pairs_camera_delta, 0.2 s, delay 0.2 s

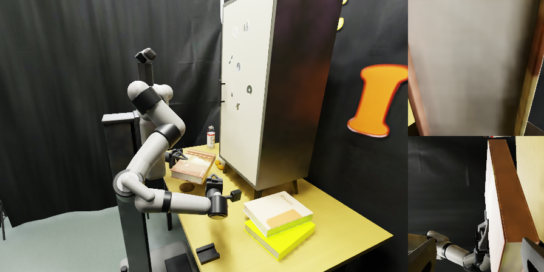R 40 200 874, 0 -36 93, -7 93 36, 60. L -101 147 1110, 92 20 -33, 6 -92 -38, 41. Camera 672, 0 -94 -34

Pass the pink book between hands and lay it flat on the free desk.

R: position x=+19 y=+12 z=-8 rotation rx=-2.8 ry=+4.7 rz=+6.4 grip=-1 | L: position x=-22 y=-24 z=+28 rotation rx=-0.9 ry=+1.1 rz=-1.7 grip=-41
